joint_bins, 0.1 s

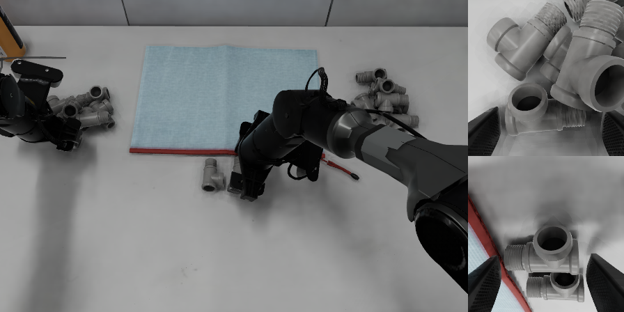R joints 34 126 -84 24 40 113, 363 -8 27, 8 36 -93, -99 16 -3, 64. L joints 2 117 -70 -1 28 17, 429 320 16, 29 0 -96, -23 -97 -7, 77. Camera 38 -5 703, 46 1 -89, 2 -100 0

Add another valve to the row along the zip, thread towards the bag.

128 128 128 128 128 128 182 128 128 128 129 128 127 92
